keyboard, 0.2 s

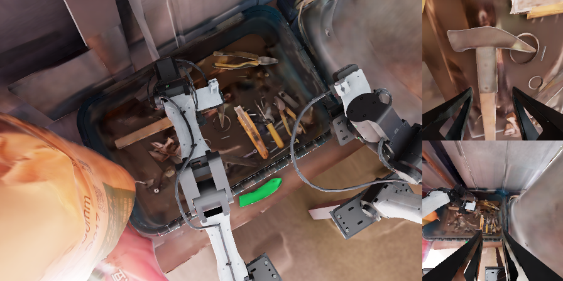R 232 1051 242, -37 71 60, 85 0 52, 35. L -56 1468 300, 17 99 4, 41 -4 -91, 67. Camera 2222, 0 99 15, 100 0 0

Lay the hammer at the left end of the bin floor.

L> f9 s1
